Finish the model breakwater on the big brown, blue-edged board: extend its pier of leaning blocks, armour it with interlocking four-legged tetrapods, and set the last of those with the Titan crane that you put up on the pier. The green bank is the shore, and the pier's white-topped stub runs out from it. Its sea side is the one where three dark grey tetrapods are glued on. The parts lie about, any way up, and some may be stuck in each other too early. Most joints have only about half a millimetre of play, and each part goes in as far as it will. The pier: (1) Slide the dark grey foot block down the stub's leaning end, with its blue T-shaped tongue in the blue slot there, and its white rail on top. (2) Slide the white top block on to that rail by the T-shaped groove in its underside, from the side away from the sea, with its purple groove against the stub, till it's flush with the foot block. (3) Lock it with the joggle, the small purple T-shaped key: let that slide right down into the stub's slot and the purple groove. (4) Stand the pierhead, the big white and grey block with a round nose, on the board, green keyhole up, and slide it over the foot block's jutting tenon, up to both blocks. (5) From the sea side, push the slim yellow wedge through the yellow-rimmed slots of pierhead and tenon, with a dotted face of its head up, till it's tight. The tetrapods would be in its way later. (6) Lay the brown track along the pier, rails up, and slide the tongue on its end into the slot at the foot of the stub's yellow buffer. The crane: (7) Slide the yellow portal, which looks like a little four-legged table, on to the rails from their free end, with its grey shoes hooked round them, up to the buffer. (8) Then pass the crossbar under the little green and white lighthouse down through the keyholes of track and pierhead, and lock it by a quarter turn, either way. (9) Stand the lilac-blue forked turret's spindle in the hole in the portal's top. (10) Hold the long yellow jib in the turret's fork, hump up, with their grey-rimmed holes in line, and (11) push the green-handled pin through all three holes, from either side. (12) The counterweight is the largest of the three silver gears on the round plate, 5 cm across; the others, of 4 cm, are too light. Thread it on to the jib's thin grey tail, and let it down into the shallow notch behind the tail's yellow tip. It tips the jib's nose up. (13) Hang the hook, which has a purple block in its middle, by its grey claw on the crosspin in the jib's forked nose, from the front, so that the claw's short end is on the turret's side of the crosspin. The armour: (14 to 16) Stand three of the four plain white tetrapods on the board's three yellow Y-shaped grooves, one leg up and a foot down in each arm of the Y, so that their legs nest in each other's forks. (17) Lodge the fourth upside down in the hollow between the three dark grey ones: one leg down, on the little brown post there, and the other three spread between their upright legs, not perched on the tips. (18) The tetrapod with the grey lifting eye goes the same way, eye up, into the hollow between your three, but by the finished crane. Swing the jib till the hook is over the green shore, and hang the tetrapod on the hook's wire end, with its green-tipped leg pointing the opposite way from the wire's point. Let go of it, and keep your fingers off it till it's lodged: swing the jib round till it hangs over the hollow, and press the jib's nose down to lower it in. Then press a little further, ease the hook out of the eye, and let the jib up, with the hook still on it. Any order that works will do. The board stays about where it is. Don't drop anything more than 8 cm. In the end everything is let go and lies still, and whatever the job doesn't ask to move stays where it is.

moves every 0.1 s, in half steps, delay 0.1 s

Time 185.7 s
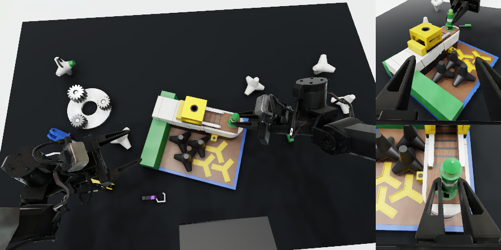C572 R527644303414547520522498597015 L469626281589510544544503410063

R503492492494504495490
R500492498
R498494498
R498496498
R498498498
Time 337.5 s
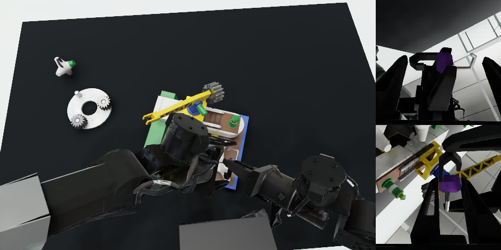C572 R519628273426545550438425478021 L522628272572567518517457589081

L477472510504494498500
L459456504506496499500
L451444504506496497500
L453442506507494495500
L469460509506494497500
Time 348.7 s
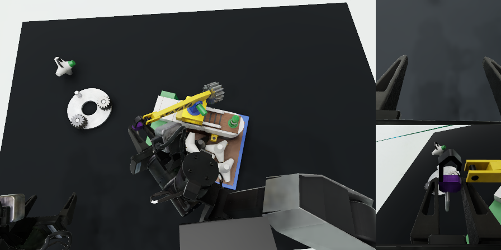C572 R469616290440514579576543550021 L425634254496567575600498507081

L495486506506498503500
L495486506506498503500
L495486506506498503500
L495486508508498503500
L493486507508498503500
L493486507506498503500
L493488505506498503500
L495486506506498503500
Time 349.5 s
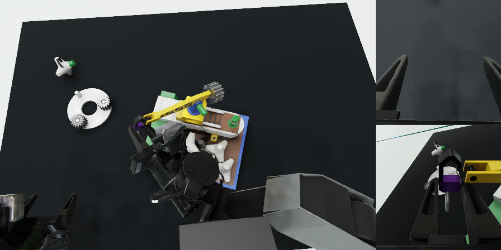C572 R470616290440514579576543550021 L425634254497566575600498507081

L493486505506498503500
L495486506506498503500
L493488505506496505500
L495488506506498503500
L497486506506500503500
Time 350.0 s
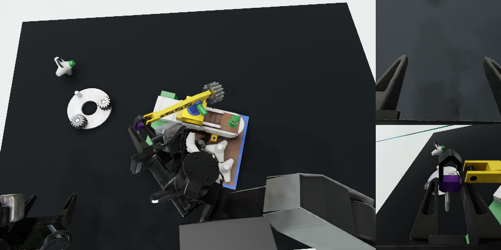C572 R470616290440514579576543550021 L425634254496566575600498506081

L493486505506498503500
L493486505506498503500
L493486505506496503500
L495488506506498503500
L495488506506498503500
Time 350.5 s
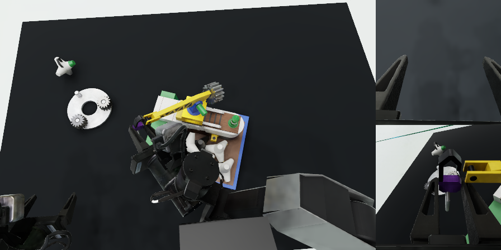C572 R470616290440514579576543550021 L425634254496567575600498507081

L493486505506498505500
L495486506506498503500
L495486506506498503500
L495486506506498503500
L495486506506498503500
R502502502500504502490 L495486508508498503500
R504502502500506502490 L495486508508498503500
R504506502 L493486507506498503500
R502508502 L493488505506498503500
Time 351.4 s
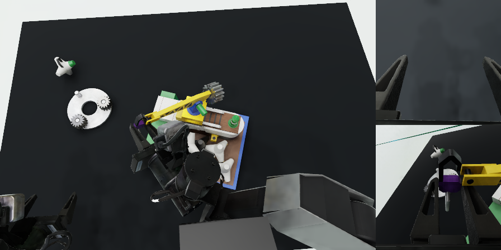C572 R470615291442513580576544548021 L425634254497566575600498507081

R504508502 L493486505506498505500
R506510503 L495486506506498503500
R508510503 L495486506506498503500
R508508505 L495488506506498503500
R511506507 L495488506506498503500
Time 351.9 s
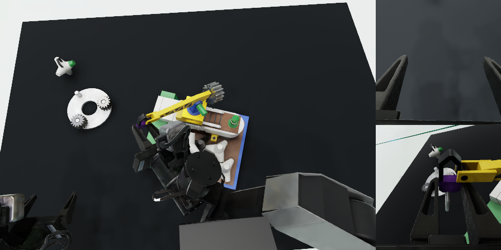C572 R471617291442514580576544548021 L425634254496566575600498507081

R513506509 L495486506506498503500
R511506507 L493486505506498503500
R509504507 L493486505506498503500
R508504505 L493488505506498505500
R506502505 L495488506506498505500
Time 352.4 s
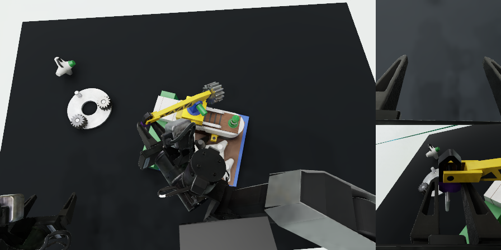C572 R474618293442514580576544548021 L425634254496566575600498507081

R504502502 L495486506506498503500
L495486506506498503500
L493486505506498503500
L495486506506498503500
L493486505506498503500
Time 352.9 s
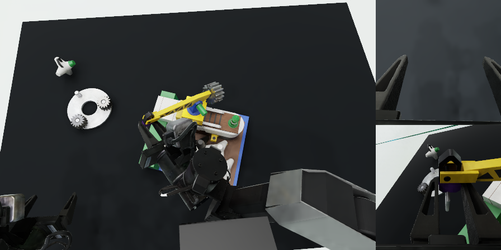C572 R474618293442514580576544548021 L425634254496567574600498507081

L495486506506498503500
L493486505506498505500
L495486508508498503500
L495486508508498503500
L495486508506498503500
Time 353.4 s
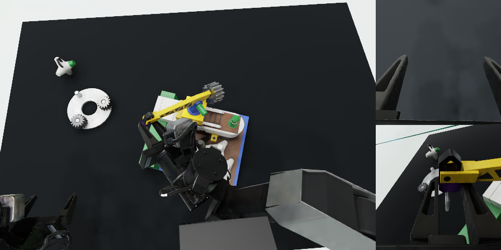C572 R474618293442514580576544548021 L425634254496566575600498507081

L495488506506498503500
L495486506506498503500
L495486506506498503500
L493486505506498503500
L493488505506498503500
L493488505506498503500
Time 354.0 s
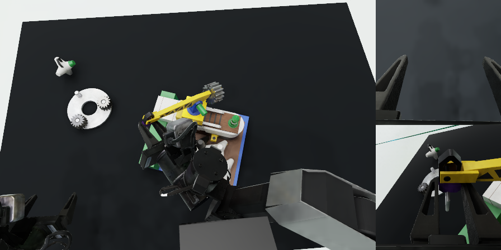C572 R474618293442514580576544548021 L425634254496566575600498507081

L495486506506498503500
L493486505506498505500
L495486506506498503500
L495488506506498503500
L495488506506498503500
L493486505506498505500
L493486505506498505500
L495486506506498503500
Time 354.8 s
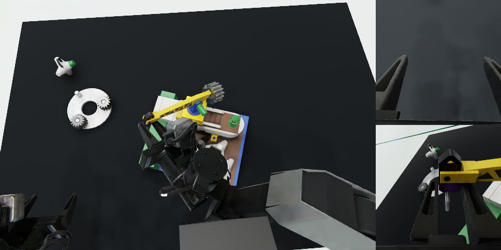C572 R474618293442514580576544548021 L425634254496567575600498507081

L495486506506498503500
R498504498500498498490 L495486506506498503500
R496508496 L495486506506498503500
R496512498507498487490 L495486508506498503500
R498516498514498475490 L493486507508498503500
R502516500517498471490 L493486507508498503500
R502516500517500471490 L493486505506498505500
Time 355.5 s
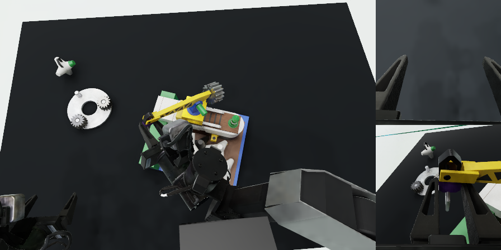C572 R474619293443514581580529552021 L425634254496566575600498507081

R504514502517500471490 L495488506506498503500
R504514502517500471490 L495486506506498503500
R504512502514500475490 L495486506506498503500
R504510502512500479490 L495486506506498503500
R502508500507500489490 L495488506506498503500
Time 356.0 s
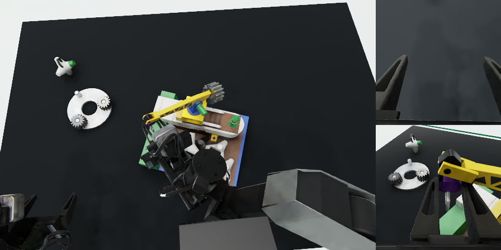C572 R476621294446515583584502555021 L425634254497566575600498506081

R500508498 L495486506506498503500
R498508498 L493486505506498503500
R498508500 L493486505506498503500
R498508500 L493486505506496505500
R500506500 L495486506506498505500
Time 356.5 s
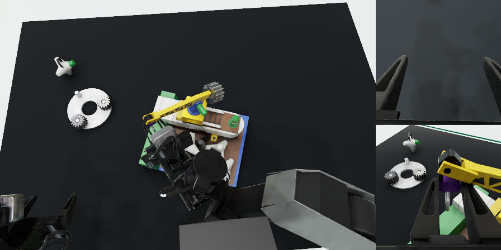C572 R476621294446514583584501555021 L424634254495567574600499508081

R500506500 L499486506506500501500
R500506500 L495486508508498503500
R498508500 L493486507508498503500
R498508500 L495486508506498503500
R500506500 L493488505506496503500
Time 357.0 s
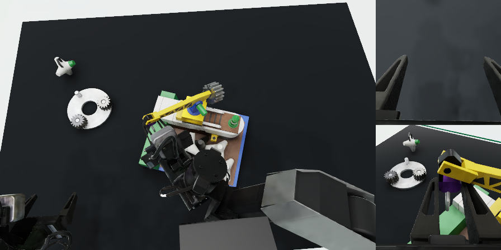C572 R476621294446515583584501555021 L425634254496566575600498507081

R500504500 L495486506506498503500
R500504500 L493486505506498503500
R500506500 L493486505506498503500
R500504500 L493488505506498503500
R500504500 L495488506506498503500
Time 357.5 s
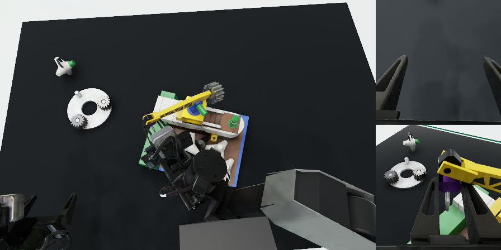C572 R476621294446515583584501555021 L425634254496566575600498507081

R500506500 L495486506506498505500
R500506500 L495486506506498503500
R500506500 L495486506506498503500
R500506500 L493486505506498503500
R500506500 L495486506506498503500
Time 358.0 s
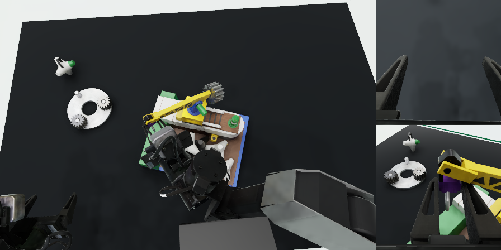C572 R476621294446515583584501555022 L425634254496567574600498507081

R500506500 L493486505506498503500
R500504500 L495486506506498503500
L493486505506498505500
L495486508508498503500
L495486508508498503500
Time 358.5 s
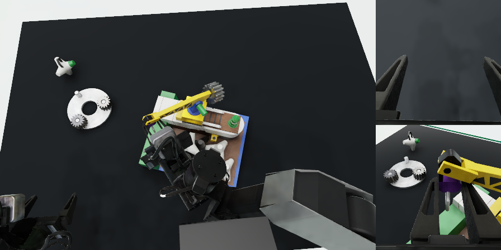C572 R475622294446515583584501555022 L425634254496567574600498507081

L495486508506498503500
L495488506506498503500
L493486505506498503500
L493486505506498503500
L493486505506498503500
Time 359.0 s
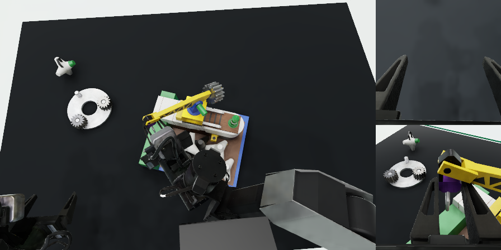C572 R475622294446515583584501555022 L425634254496566575600498507081

L495488506506498503500
L493488505506498505500
L495486506506498505500
L495486506506498503500
L497486506506500503500
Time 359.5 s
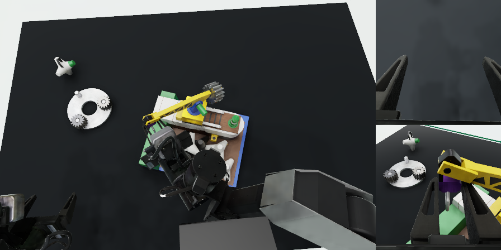C572 R475622294446515583584501555022 L425634254496567575600498507081

L493488505506498503500
L493486505506498503500
L493486505506498503500
L495486506506498503500
L495486506506498505500
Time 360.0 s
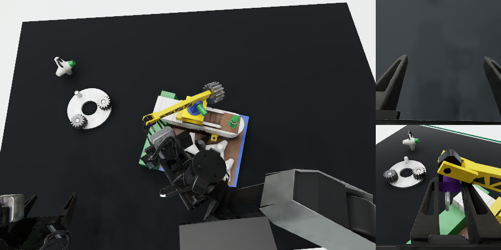C572 R475622294446515583584501555022 L425634254497567574600498507081

L495486506506498503500
L495486508508498503500
L493486507508498503500
L495486508506498503500
L493488505506498503500
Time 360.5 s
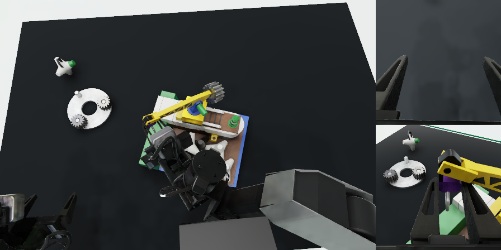C572 R476622294446515583584501554022 L425634254496566575600498507081

L495486506506498503500
L493486505506496505500
L495486506506498503500
L497488506506500501500
L493488505506498503500
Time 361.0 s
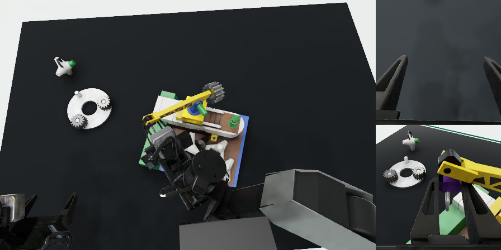C572 R476622294446515583584501554022 L425634254497566575600498506081

L493486505506496505500
L493486505506498505500
L497486506506500501500
L493486505506498503500
L493488505506498503500
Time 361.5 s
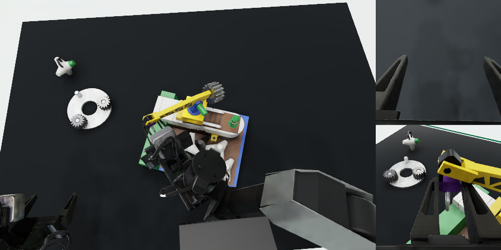C572 R476622294446515583584501554022 L425634254496567575600498507081

L495486506506498503500
L493486505506498505500
L495486506506498503500
L495486506506498503500
L495486506506498503500
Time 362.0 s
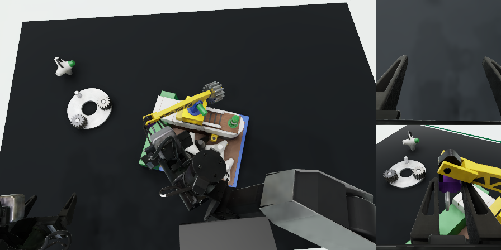C572 R476622294446515583584501554022 L425634254497567574600498506081

R498498498500500502515 L487484533507484487500
R497496494498498504515 L481480558507472470500
R495496493500496502512 L470476592510460461500
R491490489 L464474613512450455500
R491490489 L462482627515448449489
R491492489 L462492631515446445489
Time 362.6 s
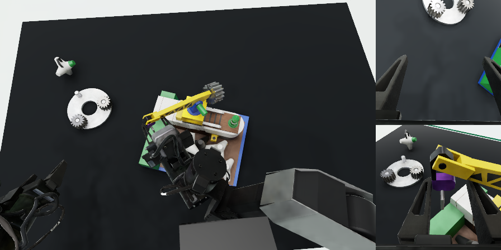C572 R476623295447516584585501553035 L420629274495562578581457539077

R505486466 L458506631515446445486
R521482444 L458514631515448445491
R545472448503494506500 L454528626517450443488
R562462463507490513500 L452536626517450443491
R574458523511488515500 L451548618517450441488
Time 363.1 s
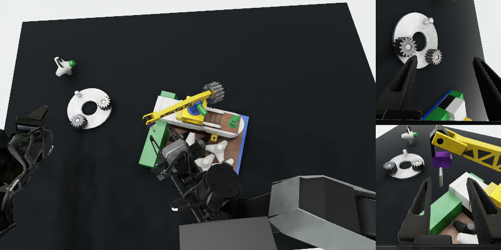C572 R484622287445514582583502555035 L411633304491557582521421557056

R582460574513486517500 L449554616519450442491
R594458593514488517500 L448566608517454445489
R599456581515484515500 L449572602517456447493
R605454562515480511500 L458566591513470467500
R614452550515480509500 L467556579507486487500
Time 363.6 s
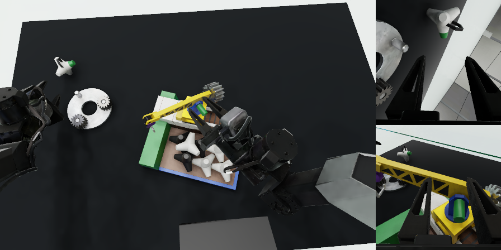C572 R507616307433499574574503567035 L402649328487552584461419544042

R618448527514478505500 L476536564504492496500
R622450511512476501500 L481522551
R620448487508474499500 L487508535
R617450468506472497500 L490498525506498501500
R605454445503472492500 L491490515506498501500
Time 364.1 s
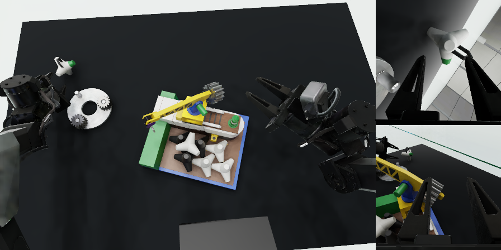C572 R540609308416497555555499584035 L399657339486552584458420543042

R596462434499474488500 L491488509
R575466426497474488500 L491484507506498503500
R561472429497478488500 L491482507506498503500
R540480439497484492500 L491482507506498503500
R527486448497486492500 L491480507506498503500
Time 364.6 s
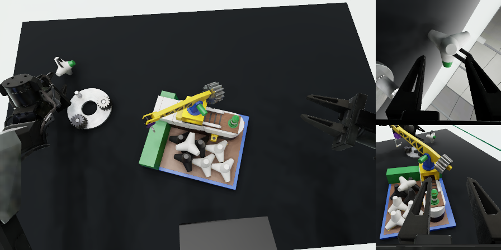C572 R556605295409508541541499591035 L399657339486552584458420543042

R512490461497488494500 L491480507506498503500
R505490472498492498500 L491480507506498503500
R498492482500492500500 L491482505506498503500
R495496488 L491482505506498503500
R493496491 L495484506
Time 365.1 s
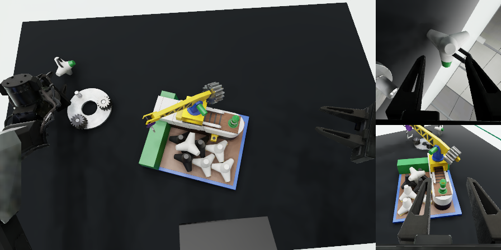C572 R559604290408511537537499593035 L399657339486552584458420542041

R493494491 L496484504
R493494491 L494484503
R493494491 L494486503
R493494491 L496486504
R493494491 L495486506
R493496493 L495486506
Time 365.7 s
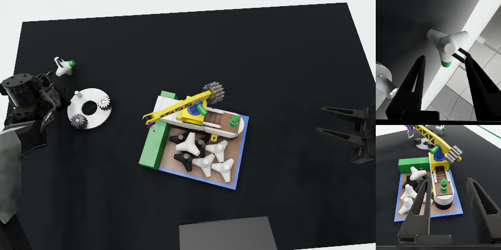C572 R559604290408512536537500593035 L399657339486552584458420542041

R495496493 L494486503
R495496493 L494486503
R495496493 L494486503
R494496495 L496486504
R494496495 L496486504
R495498493 L496490504
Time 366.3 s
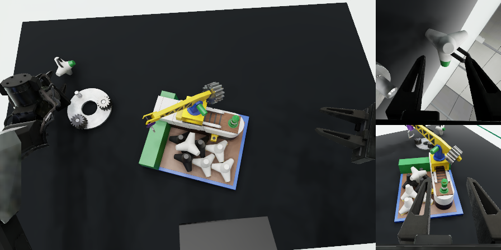C572 R559604290408512536536500593035 L399656339486551585458419542041

R495498493 L496490504
R494496495 L496490502
R494496495 L496490502
R495498493 L496492502
R495498493 L496492502
R494496495 L496492502
R494496495 L496492502
R495498493 L496492502
R495498493 L496492502
R494496495 L496492502
R494496495 L494500520
R495498493 L492508539504498504500
R495498493 L492514543
